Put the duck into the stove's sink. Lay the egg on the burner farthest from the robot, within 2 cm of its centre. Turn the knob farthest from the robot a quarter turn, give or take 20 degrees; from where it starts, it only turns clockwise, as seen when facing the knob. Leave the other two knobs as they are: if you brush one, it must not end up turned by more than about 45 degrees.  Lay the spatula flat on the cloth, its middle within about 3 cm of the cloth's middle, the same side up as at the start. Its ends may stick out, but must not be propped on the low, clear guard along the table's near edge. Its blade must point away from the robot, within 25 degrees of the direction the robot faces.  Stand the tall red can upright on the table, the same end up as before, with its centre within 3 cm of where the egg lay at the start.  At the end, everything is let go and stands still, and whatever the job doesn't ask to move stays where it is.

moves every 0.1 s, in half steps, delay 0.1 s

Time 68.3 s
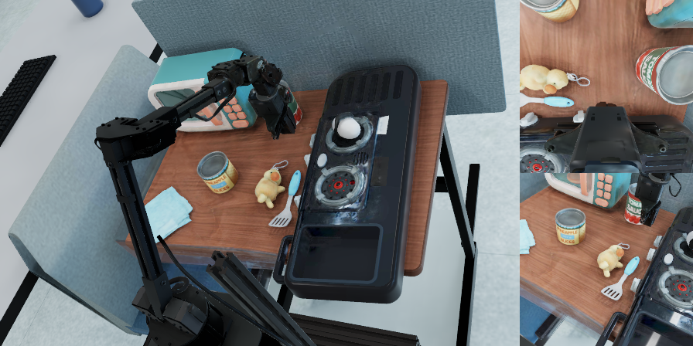C544 R440669427497600507474506404000

hold
R500490500498498500527
R498482502498498500527
R491460527500494500519
R483442545498488502500
R473452572498480500500
R465472585498476498500
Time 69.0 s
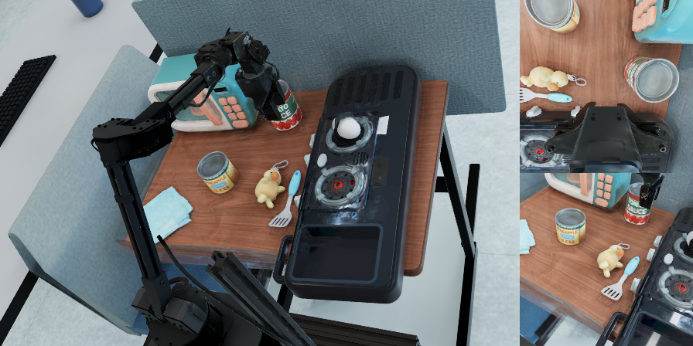C544 R437655435496600507481506402027

R476504558496484499500
R490520529498492500500
R500516508
R504512501
R504508501
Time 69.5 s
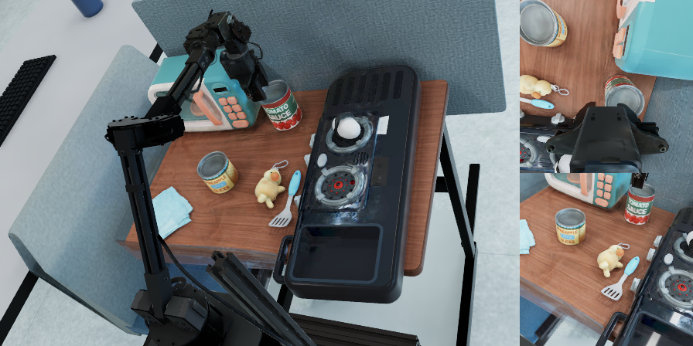C544 R432656443496600505488505401027

R506508501
R506510499
R506510499
R504508499
R504504501
hold
